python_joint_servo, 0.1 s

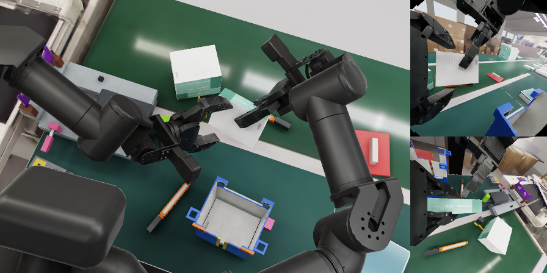R joints -71 -45 66 -82 -26 54 88, 470 -168 195, -31 58 -76, 86 -18 -49, 36. L joints 85 160 62 -123 40 47 32, 450 -137 195, 63 -65 -42, -47 10 -87, 108. Camera 51 -217 1200, 32 11 -94, 34 -94 0
right.servo_j([-1.240, -0.790, 1.159, -1.423, -0.459, 0.942, 1.540])
right.gripper.move(0.036)
left.servo_j([1.486, 2.792, 1.078, -2.139, 0.696, 0.812, 0.566])
left.gripper.move(0.108)

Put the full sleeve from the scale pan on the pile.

right.gripper.move(0.032)
left.servo_j([1.500, 2.807, 1.075, -2.108, 0.683, 0.786, 0.557])
